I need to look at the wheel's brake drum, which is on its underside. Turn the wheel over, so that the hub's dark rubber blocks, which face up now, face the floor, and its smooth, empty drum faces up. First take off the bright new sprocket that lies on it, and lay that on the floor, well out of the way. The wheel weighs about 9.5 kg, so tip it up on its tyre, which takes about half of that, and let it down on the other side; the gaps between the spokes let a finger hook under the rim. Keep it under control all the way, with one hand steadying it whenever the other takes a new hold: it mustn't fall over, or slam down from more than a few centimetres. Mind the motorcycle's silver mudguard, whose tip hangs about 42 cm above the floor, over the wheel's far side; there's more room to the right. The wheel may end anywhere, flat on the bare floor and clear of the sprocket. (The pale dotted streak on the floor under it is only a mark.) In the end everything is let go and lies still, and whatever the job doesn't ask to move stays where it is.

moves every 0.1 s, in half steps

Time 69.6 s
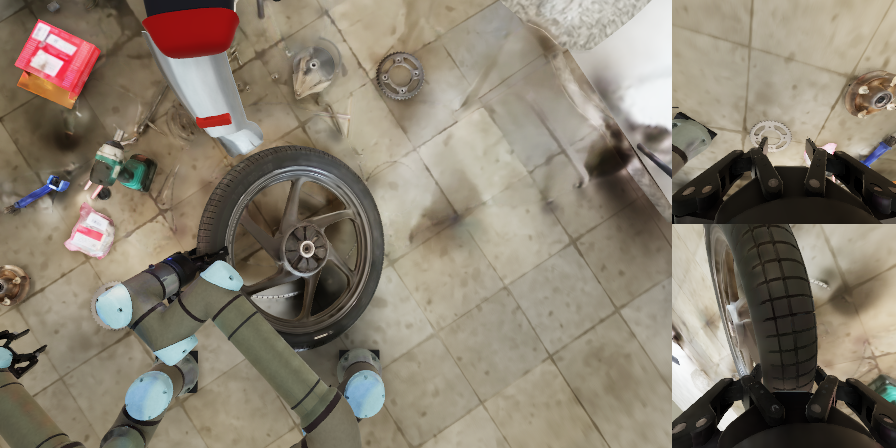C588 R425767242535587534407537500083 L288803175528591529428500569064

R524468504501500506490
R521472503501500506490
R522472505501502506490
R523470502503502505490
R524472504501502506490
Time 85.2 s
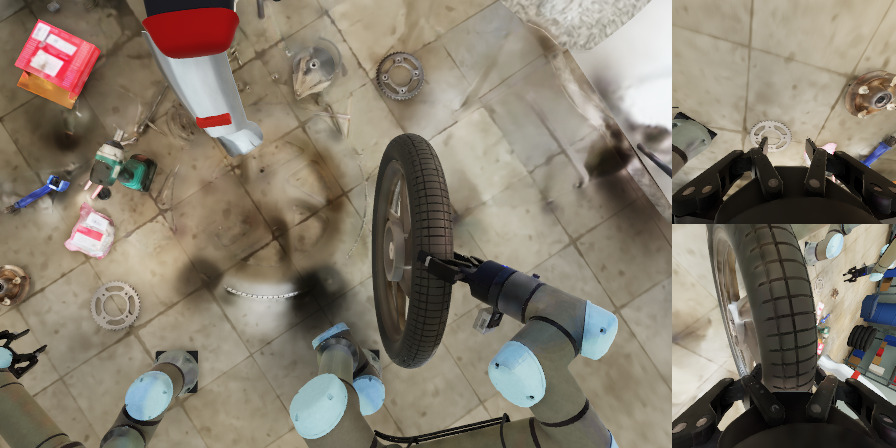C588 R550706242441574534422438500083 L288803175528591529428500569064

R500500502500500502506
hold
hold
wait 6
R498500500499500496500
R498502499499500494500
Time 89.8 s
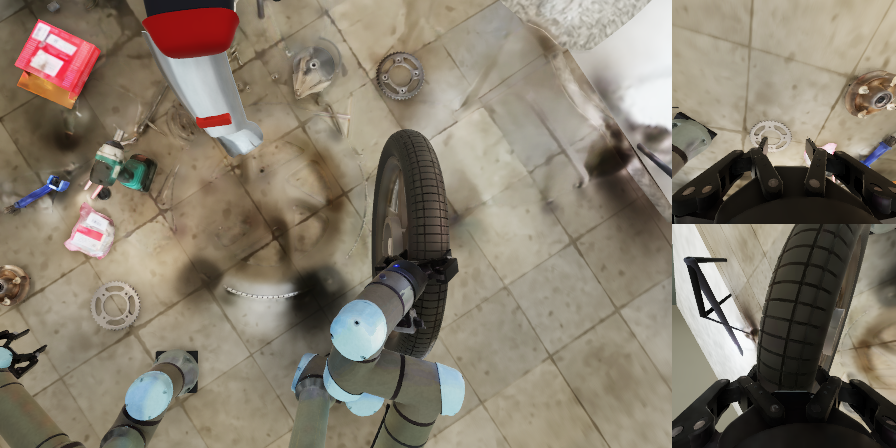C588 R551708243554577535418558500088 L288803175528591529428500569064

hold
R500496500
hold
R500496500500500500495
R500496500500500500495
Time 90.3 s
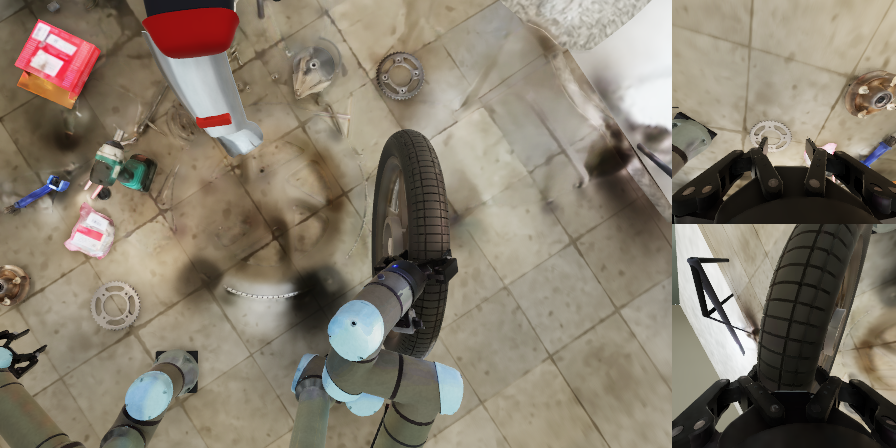C588 R551707243555576535419558500086 L288803175528591529428500569064

R500496500500500500473
R500500500500500500476
R500500500500500500476
R500500500500500500476
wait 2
R506500500500500502490
R511502501
R521502501500500506490
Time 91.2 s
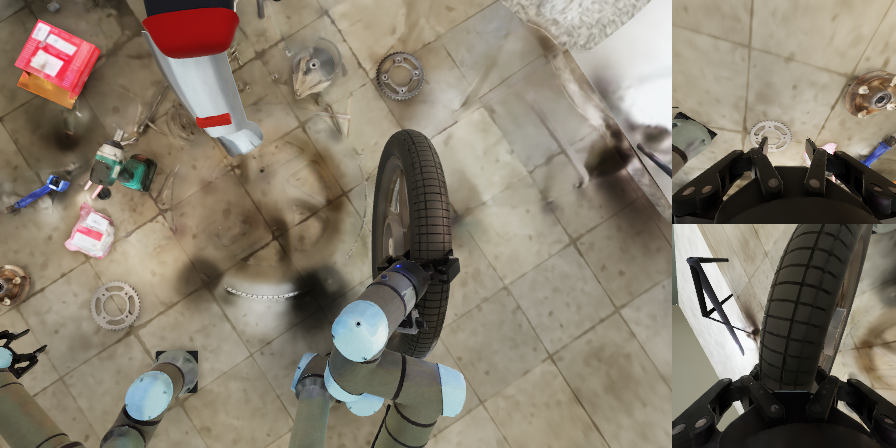C588 R552707243554577535418558500084 L288803175528591529428500569064

R527502500500500506490
R522502499500500506490
R518502500499502504490
R520502499499504504490
R526504498500504506490
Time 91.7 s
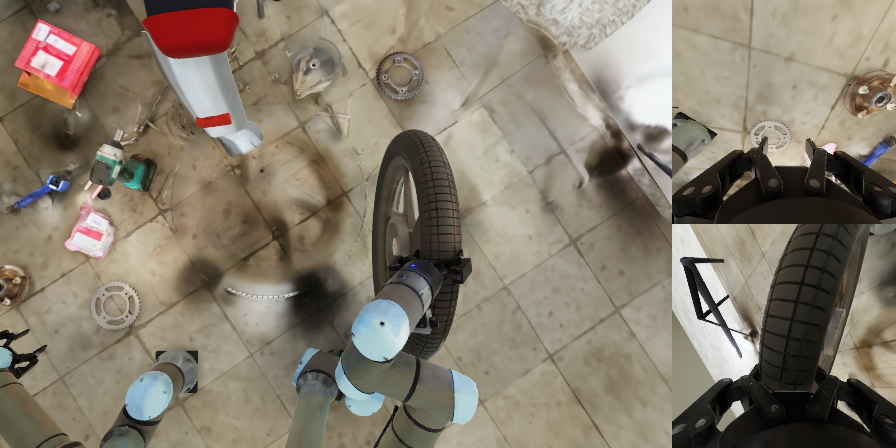C588 R558707242551579534416554501084 L288803175528591529428500569064

R525504500501504506490
R515502501
R512502499500504502490
R514502497499504502490
R517504496499506504490
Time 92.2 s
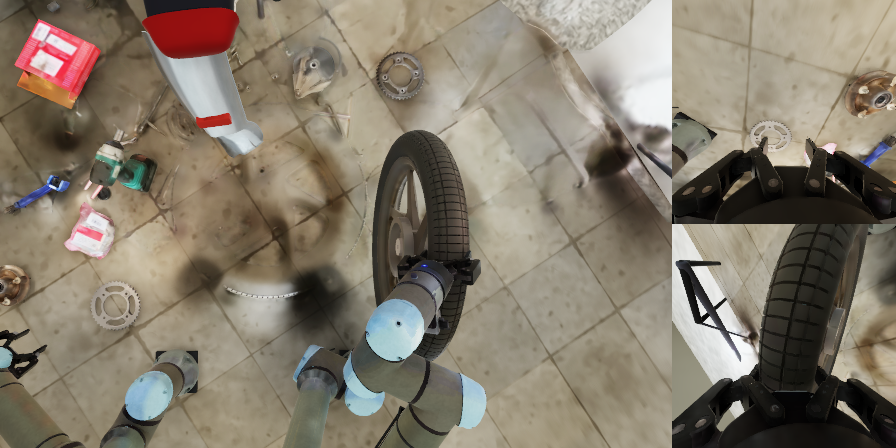C588 R562708242550581532414552503084 L288803175528591529428500569064

R516504498499504504490
R514504499501504504490
R508502500
R508502498500504502490
R508502498
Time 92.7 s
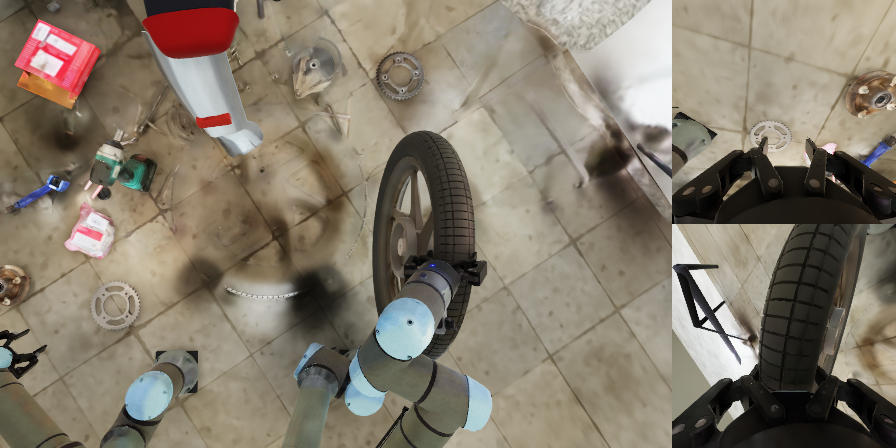C588 R564708242549581531413550505084 L288803175528591529428500569064

R509502496500504502490
R510502498499504502490
R507504496
R506502499499504502490
R505502497
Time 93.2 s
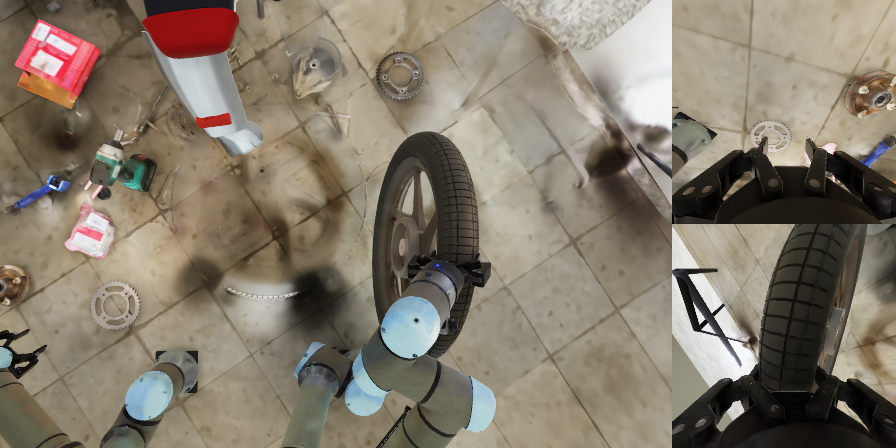C588 R566708241549582530413549508084 L288803175528591529428500569064

R506502499
R506502499
R506502499500502502490
R505502497
R505502497
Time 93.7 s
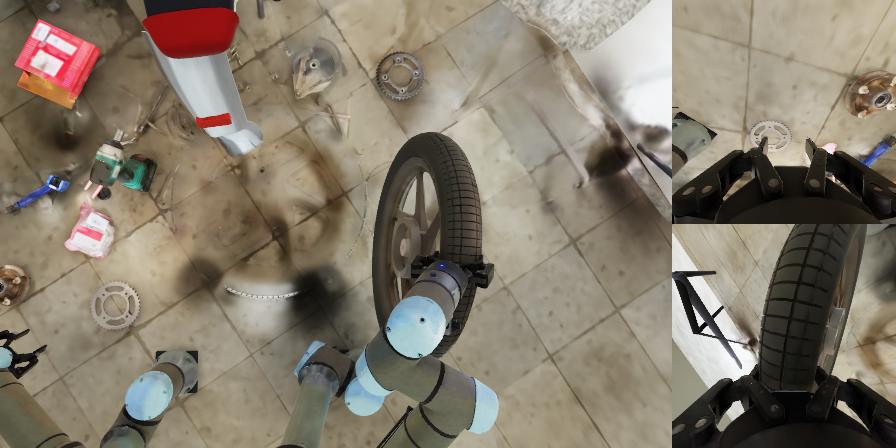C588 R567709241548583529413548509084 L288803175528591529428500569064

R503502497500502502490
R503502497
R503502497500504502490
R503502497
R503502497
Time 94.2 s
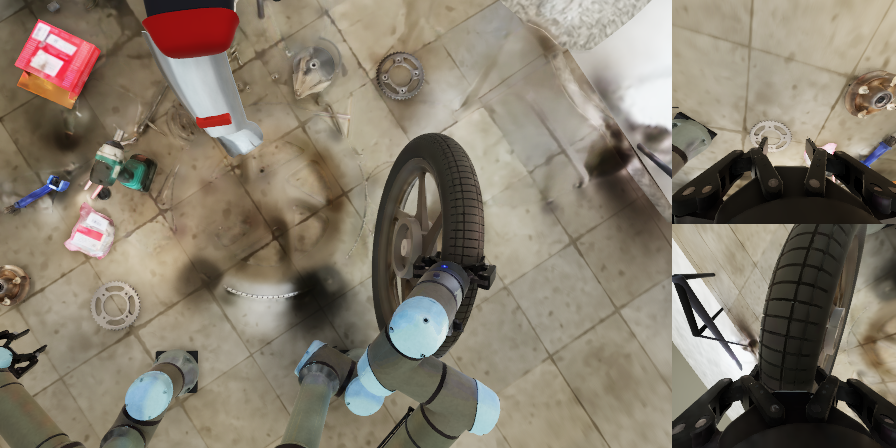C588 R568709240548583529412547511084 L288803175528591529428500569064

R503502497
R500502498
R500502498
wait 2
R503504497498502500490
R507504496499504502490
R513504493499508502490
R517506492501508504490
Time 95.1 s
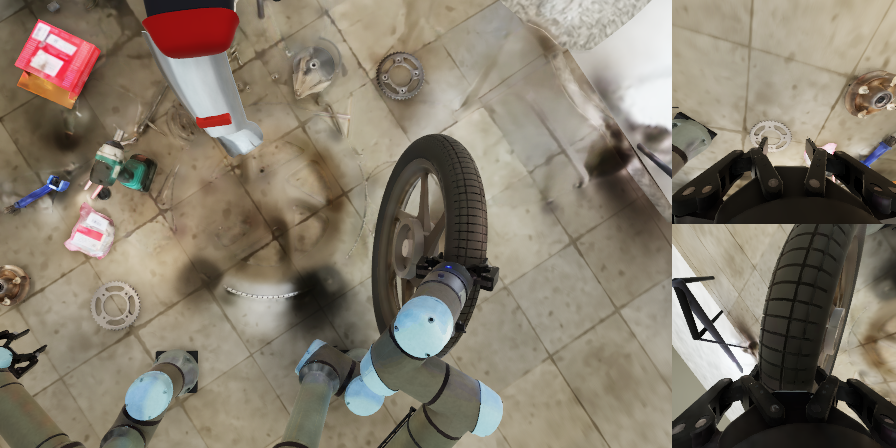C588 R570709239548583527412546513084 L288803175528591529428500569064

R519506487501510506490
R523508484501512506490
R522508482500514506490
R523508484500514506490
R526510481500512508490
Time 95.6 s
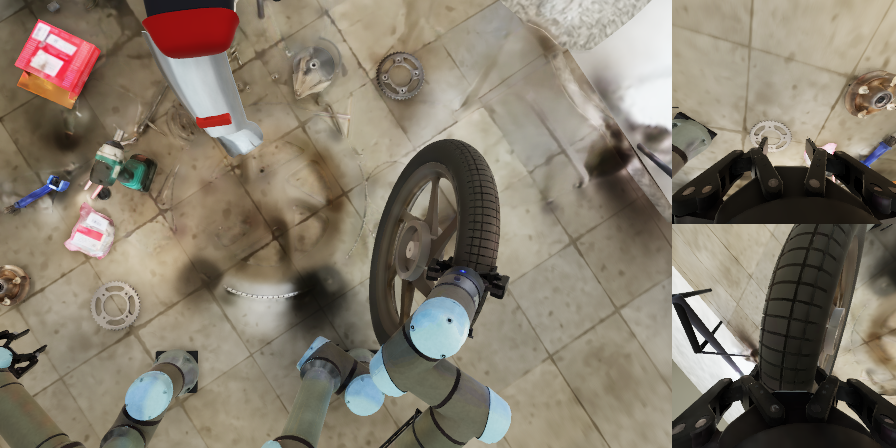C588 R575710236547585523412542522084 L288803175528591529428500569064

R524510480502512508490
R515508486501508506490
R513508486501508506490
R515508486501506506490
R518510483501508506490
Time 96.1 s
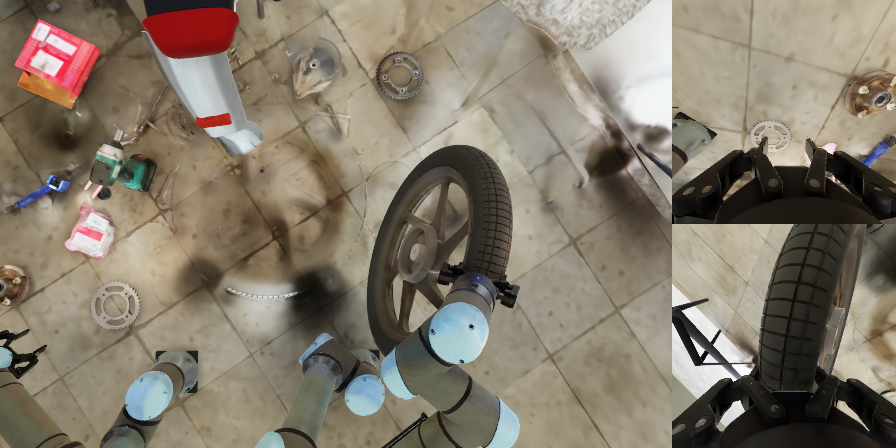C588 R580711232545587521412538529084 L288803175528591529428500569064

R518510483501506506490
R520512483502506508490
R522512482502506508490
R514510488501504506490
R512508491
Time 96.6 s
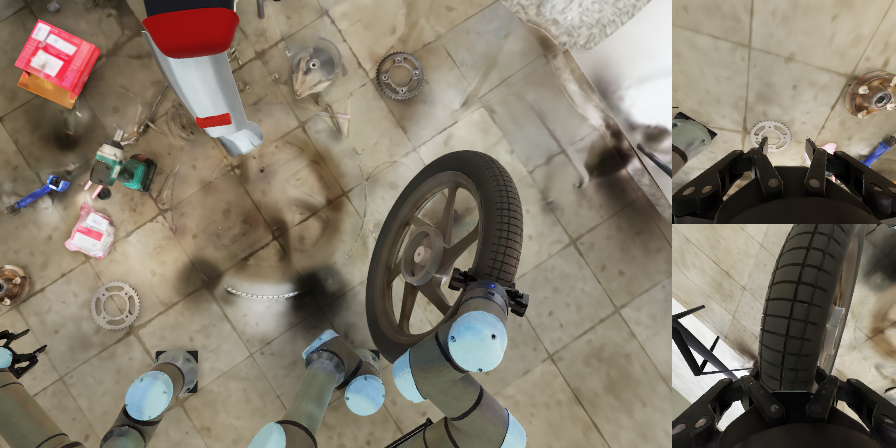C588 R585713228542588521412534534084 L288803175528591529428500569064

R513508493501500506490
R517510492501500506490
R515510492501500506490
R509508496
R509508496501500504490
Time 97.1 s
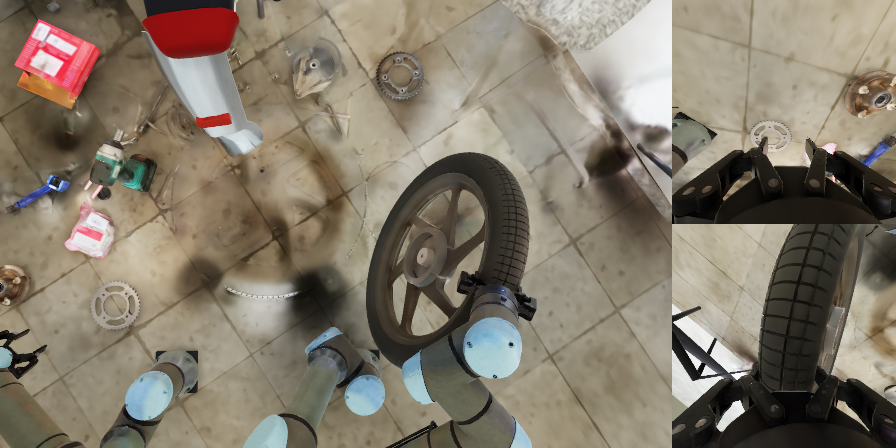C588 R589714227540589521412531535084 L288803175528591529428500569064

R509508496
R509508496501500504490
R509508496
R507508496501498504490
R507506496
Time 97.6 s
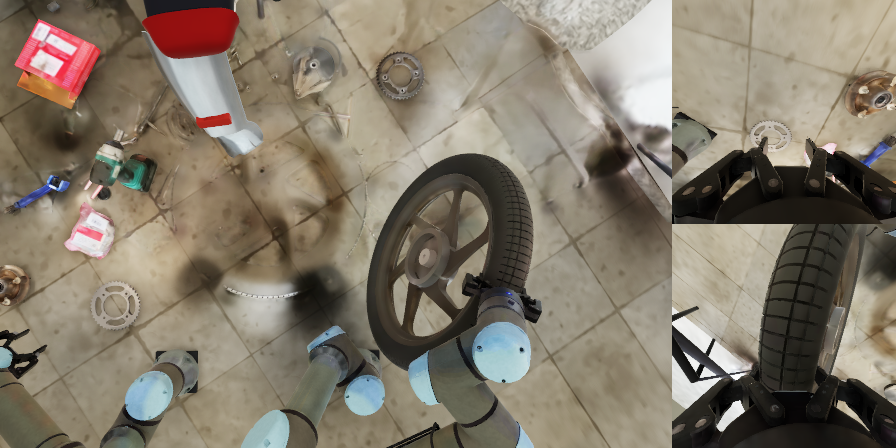C588 R591715226538590522411529535084 L288803175528591529428500569064

R505506497499498504490
R503506497
R501506498
R502506500500500502490
R502506500
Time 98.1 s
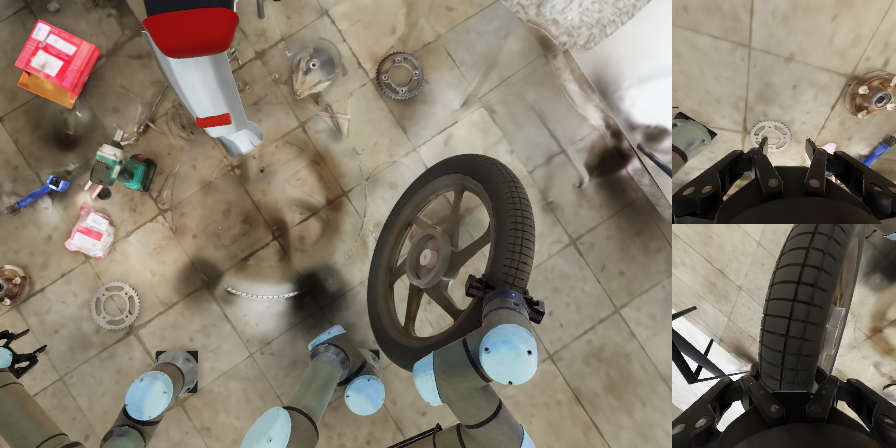C588 R593716225537590522411528535084 L288803175528591529428500569064

R503506497
R503506497501500504490
R503506497
R501506498
R500504500
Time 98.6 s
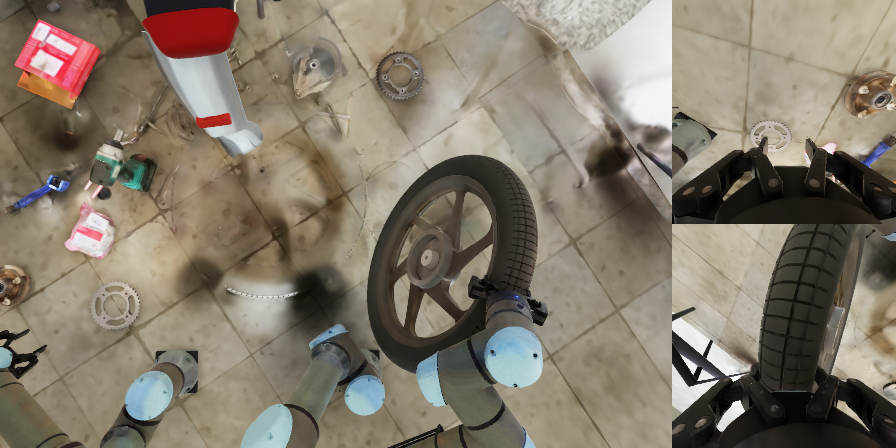C588 R594716224536590523410527535084 L288803175528591529428500569064

R500506500
R502506500
R502506500
R501506498501500504490
R502506500
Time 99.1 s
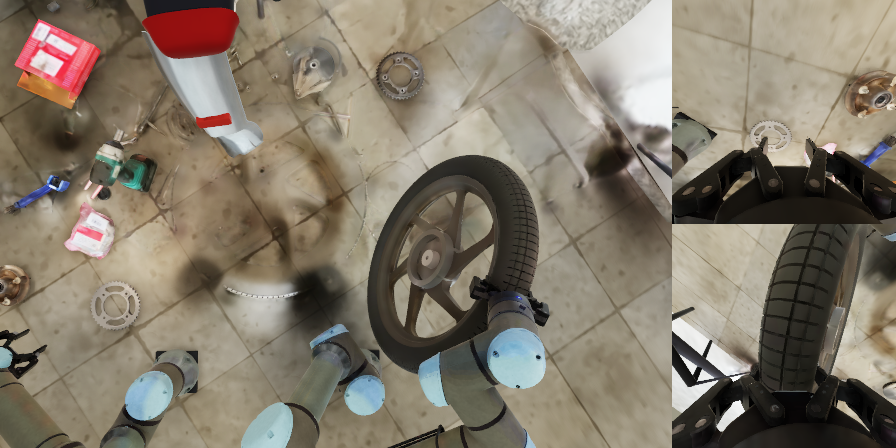C588 R595717224536590523410526536084 L288803175528591529428500569064

R500506500
R497504503
R497504503
R497504503
R497504503
R497504503
R497504503
R496504501
R496504501
R497504503
R497504503
R497504503
R494504501
R500504500
R506506499
R515508494501498504490
R521512493501498506490
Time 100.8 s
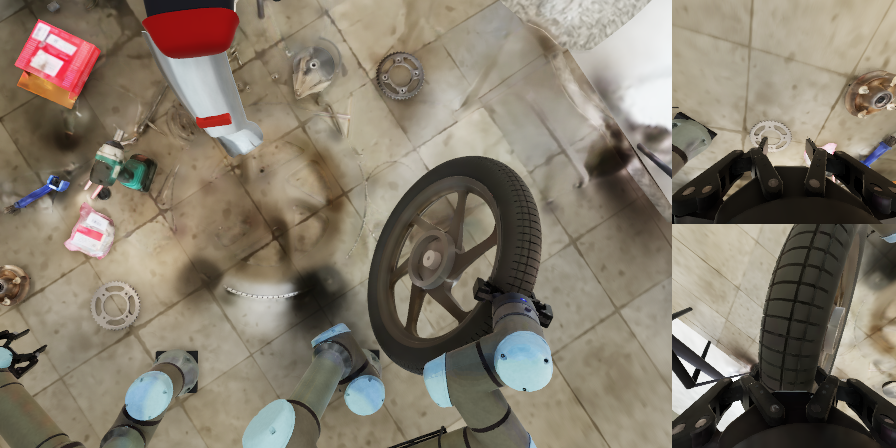C588 R597717223534591524410525536084 L288803175528591529428500569064

R524514490502498508490
R524514490502500508490
R520512491501500506490
R521512493501500506490
R523514492501498506490
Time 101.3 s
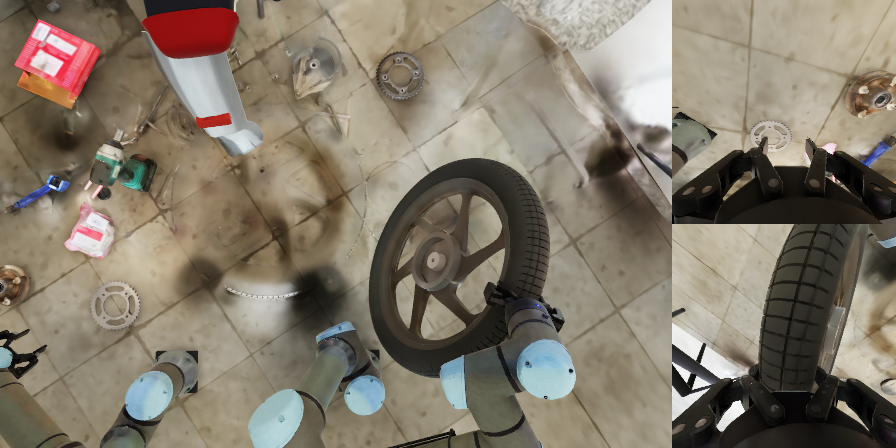C588 R603720221530592525409520536084 L288803175528591529428500569064

R523514492502498508490
R521514493502498508490
R520514491502500508490
R517512494
R517512494501500506490
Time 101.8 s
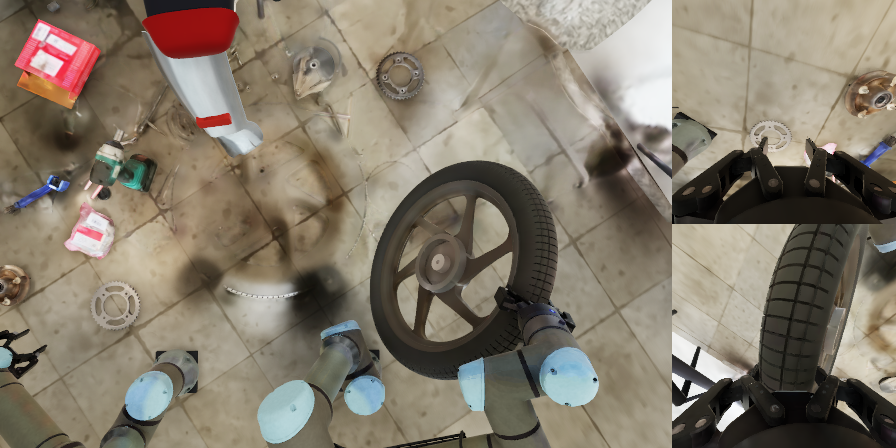C588 R609723219526593527408516536084 L288803175528591529428500569064

R519512493501498506490
R517512494503498505490
R517512494503498505490
R519514493503500505490
R517512494501500506490
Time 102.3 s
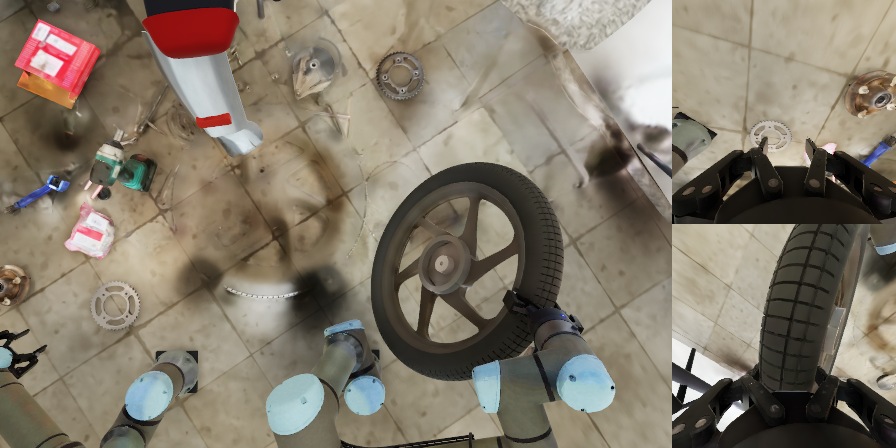C588 R614725217523593528407511536084 L288803175528591529428500569064

R515512494501500506490
R517514494502498508490
R515512494501498506490
R515512494501498506490
R516514496503500505490
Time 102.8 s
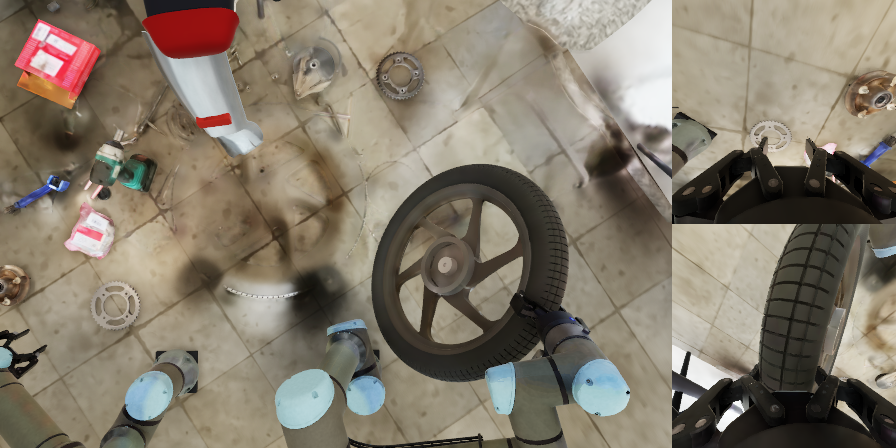C588 R618728215519594529407507536084 L288803175528591529428500569064

R516512496503500505490
R514512497503500505490
R515514494501498506490
R513512495501498506490
R513512495501498506490
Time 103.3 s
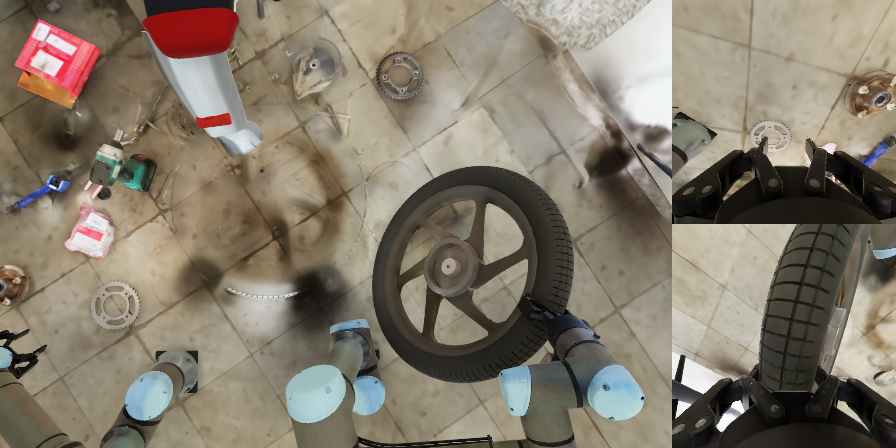C588 R622731213515594531407503536084 L288803175528591529428500569064

R516514496503500505490
R512512497
R512512497503500505490
R516514496501498506490
R514512497501498506490
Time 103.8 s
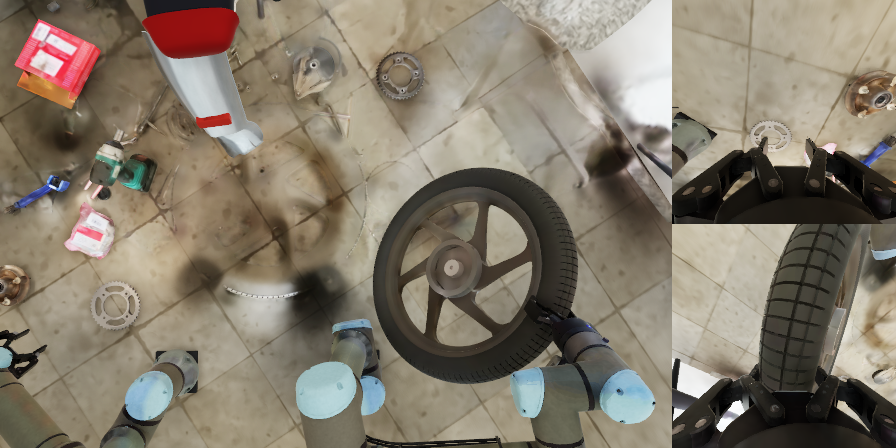C588 R627734212512594532407499536084 L288803175528591529428500569064

R512510499503498505490
R514512497503500505490
R510510498
R510510498503500505490
R514512497503498505490
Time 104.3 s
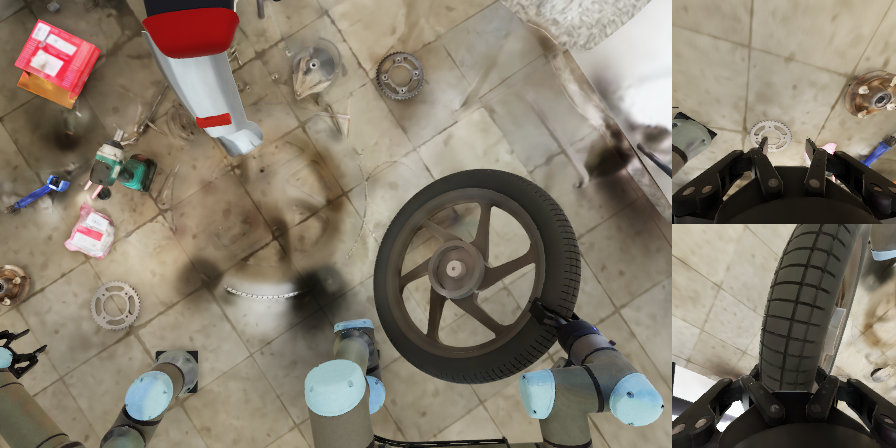C588 R630737210509594533407496536084 L288803175528591529428500569064

R519518495504498507490
R518516498504500507490
R517518496504500507490
R517518496504500507490
R517516496503498505490
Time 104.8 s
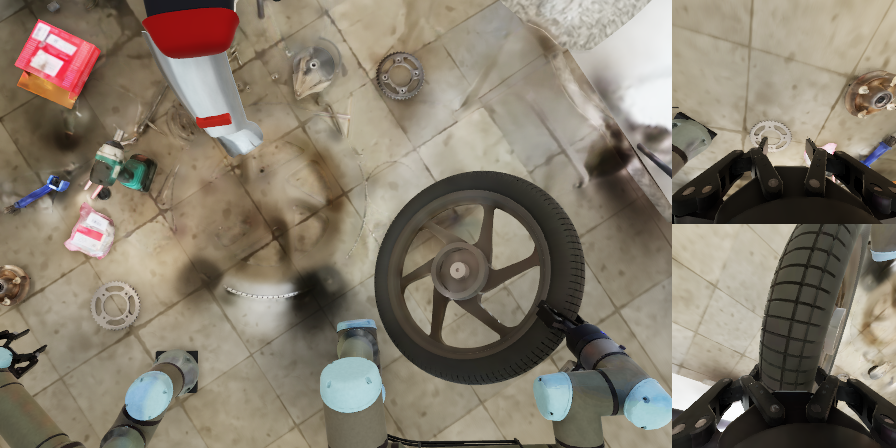C588 R635742208504593535407490536084 L288803175528591529428500569064

R517516496501498506490
R517516496503500505490
R517518496504500507490
R510510500
R509508502
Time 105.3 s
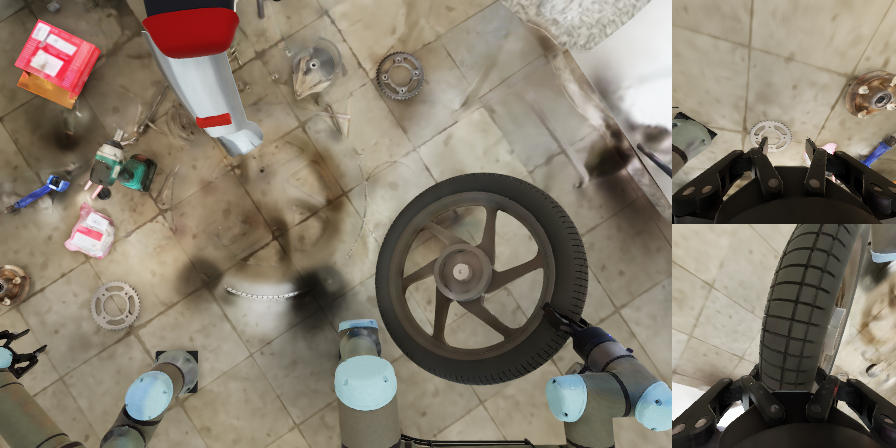C588 R640746207500593537408486536084 L288803175528591529428500569064

R507508502503498503490
R508508500
R508510498501500504490
R506508500501500504490
R508510500
